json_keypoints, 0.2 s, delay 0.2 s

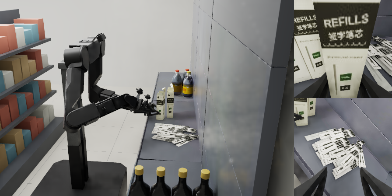R 397 -153 167, 75 38 -54, 64 -64 43, 59. L 447 112 54, 96 -25 -9, -25 -97 -2, 46. Camera 558 -1766 840, -10 93 -34, 99 10 0
{"right": {"points": [307.0, -199.1, 231.8, 371.5, -128.0, 149.6, 421.9, -178.5, 183.6]}, "left": {"points": [331.6, 142.0, 65.0, 439.1, 80.3, 53.8, 455.7, 144.4, 55.0]}}

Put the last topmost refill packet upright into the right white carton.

{"right": {"points": [304.9, -200.3, 239.3, 369.9, -128.3, 158.2, 420.5, -179.0, 192.8]}, "left": {"points": [334.8, 137.2, 63.7, 443.1, 78.3, 52.1, 458.1, 138.0, 52.3]}}
